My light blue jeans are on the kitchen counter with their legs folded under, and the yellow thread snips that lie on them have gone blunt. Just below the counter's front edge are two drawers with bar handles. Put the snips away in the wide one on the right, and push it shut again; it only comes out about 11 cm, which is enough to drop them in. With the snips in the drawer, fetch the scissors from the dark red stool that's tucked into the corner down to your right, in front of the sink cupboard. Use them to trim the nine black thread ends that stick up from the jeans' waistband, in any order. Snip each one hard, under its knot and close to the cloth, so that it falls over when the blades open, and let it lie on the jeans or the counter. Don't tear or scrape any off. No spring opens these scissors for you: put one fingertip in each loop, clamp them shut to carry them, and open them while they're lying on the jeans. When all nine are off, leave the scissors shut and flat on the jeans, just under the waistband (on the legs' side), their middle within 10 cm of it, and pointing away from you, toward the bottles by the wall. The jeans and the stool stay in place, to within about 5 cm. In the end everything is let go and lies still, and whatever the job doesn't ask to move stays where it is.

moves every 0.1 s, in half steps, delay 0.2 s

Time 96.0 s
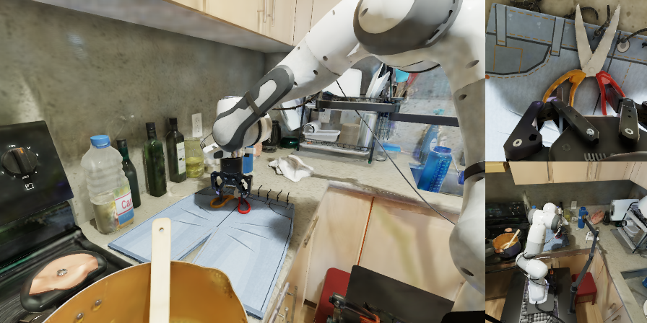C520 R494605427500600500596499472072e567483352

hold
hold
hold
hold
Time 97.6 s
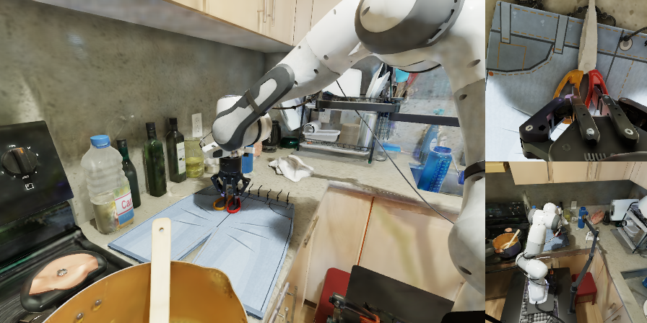C520 R493604426499600499596500473026e568483352

R503490485502500499474
R502482473
R507482447
R512482425
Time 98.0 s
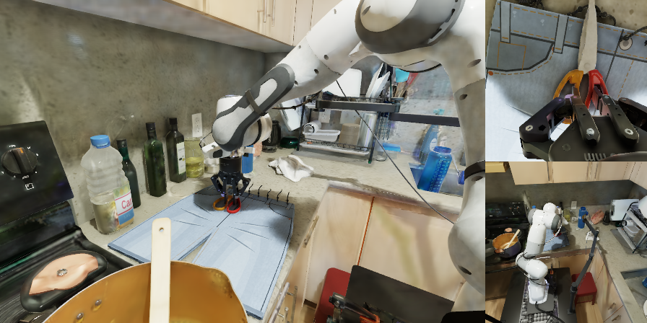C520 R493604426499600499596500473026e568482351

R519484407
R525484399
R524492420502506499490
R521498443502506499490
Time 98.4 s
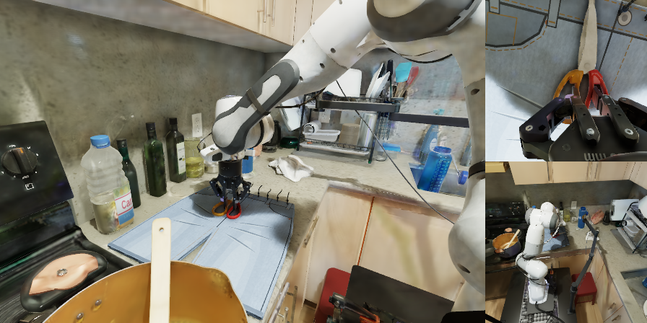C520 R493604416499600499597500475026e569479347

R515502471503506500490
R507504487503508500490
R505504494502508499514
R504504495500506500512
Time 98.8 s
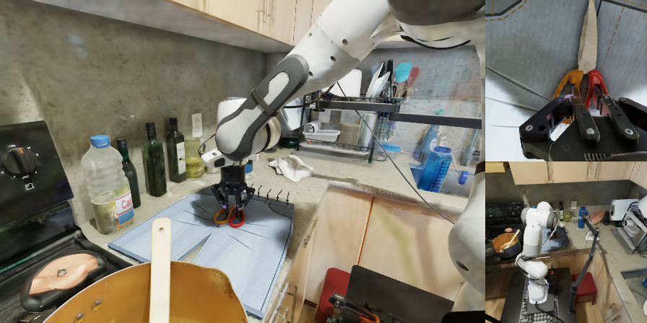C520 R495604408499600499597500475026e570475342

R504504495499506498512
R504504495500506500505
R502502496500506500505
R502504496500506500505
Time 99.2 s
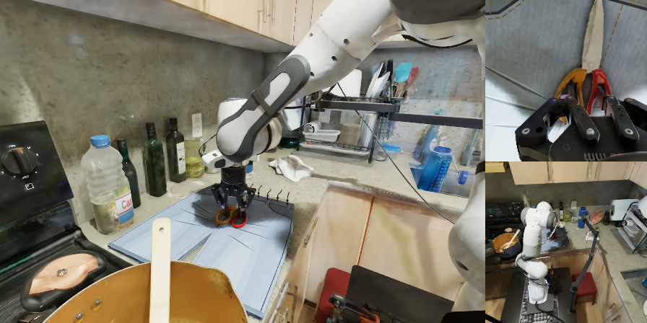C520 R496605407499600500597501475038e570474341

R503504498499506498523
R503504498499506498518
R504504505499504498516
R504502512502504499506
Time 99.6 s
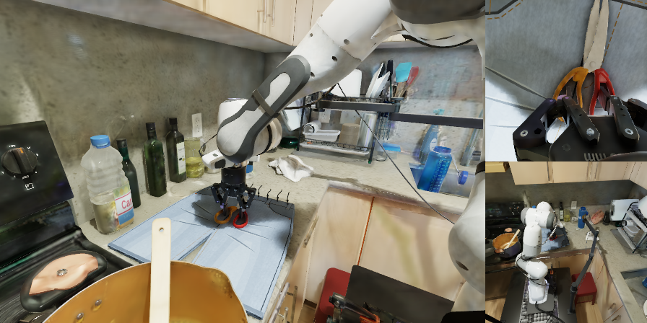C520 R496605407499600500597501474051e570474341

R504498522
R502498526
R501498524
R496496521
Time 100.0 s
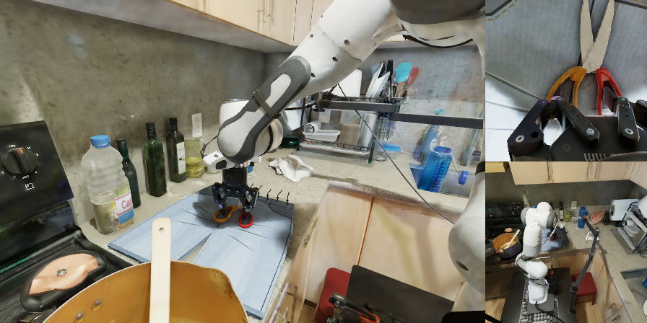C520 R497606407500600499596500473062e571474341

R494496518
R494496518
R494496518
R494496518
